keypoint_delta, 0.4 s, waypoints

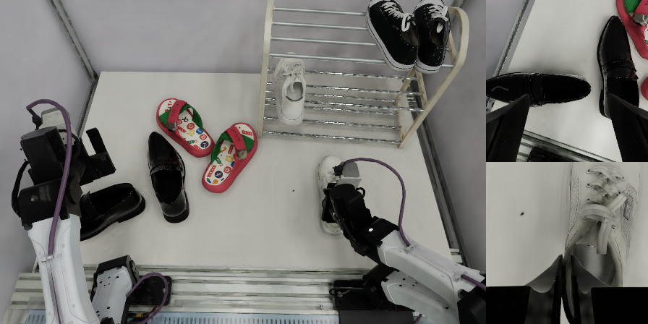R 236 909 403, -9 60 79, 99 10 4, 7. L -352 700 400, -23 62 75, 94 -6 34, 87. Camera 975, 0 86 50, 100 0 0

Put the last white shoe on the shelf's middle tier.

R499446494507494505494493505 L492495500491505498493499492
